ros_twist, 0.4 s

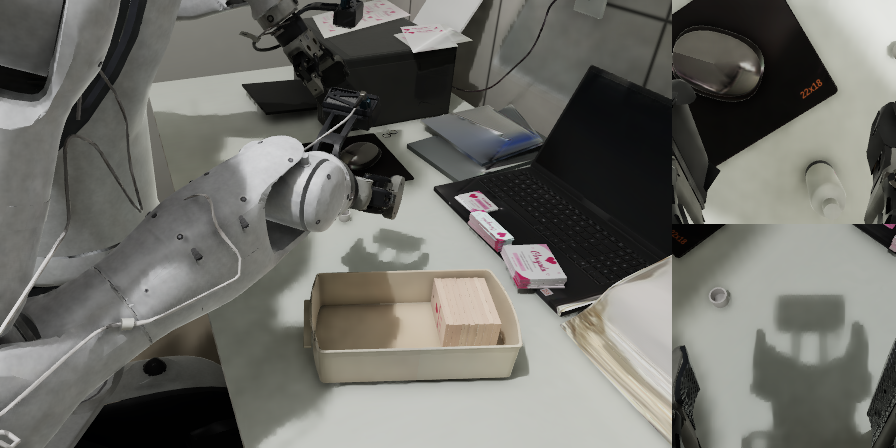R 339 -48 146, 64 60 -47, 68 -73 -1, 96. L 391 229 183, 49 -33 -81, -56 -83 0, 84. Camera 58 -647 551, 30 76 -58, 93 -36 0

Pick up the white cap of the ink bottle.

right_twist: {linear: {x: 0.035, y: 0.101, z: -0.042}, angular: {x: -0.62, y: 0.74, z: -0.09}}
right_gripper: {position: 0.076}
left_twist: {linear: {x: 0.000, y: 0.000, z: 0.000}, angular: {x: 0.00, y: 0.00, z: 0.00}}
left_gripper: {position: 0.084}
